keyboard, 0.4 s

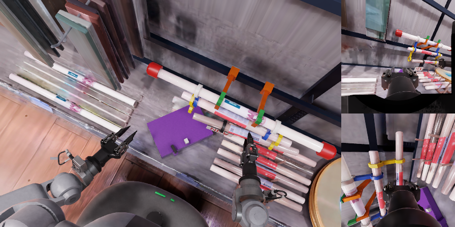R 288 1053 233, 13 37 92, -12 93 -36, 30. L -145 1037 253, 64 26 72, 76 -25 -60, 34. Camera 1291, 0 96 29, 100 0 0

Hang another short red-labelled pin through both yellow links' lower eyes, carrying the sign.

R> d2 w7 e4 x12
